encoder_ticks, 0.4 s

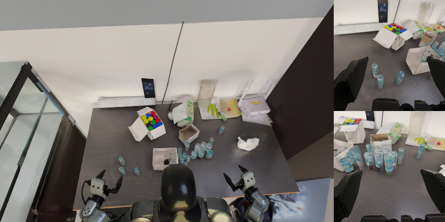R joints 20 -21 -64 -38 35 38 70, 173 -274 193, 87 40 -29, 41 -91 -2, 82. L joints 8 44 99 -45 -36 87 -81, 152 286 262, 91 -33 -26, -33 -94 6, 82. Camera -84 49 1092, 57 -1 -82, -3 -100 0
2277,1810,1315,1613,2444,2480,2846,82,2136,2548,3172,1534,1636,3033,1121,82

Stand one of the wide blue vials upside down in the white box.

2271,1791,1384,1540,2417,2516,2808,39,2136,2548,3172,1534,1635,3033,1121,82
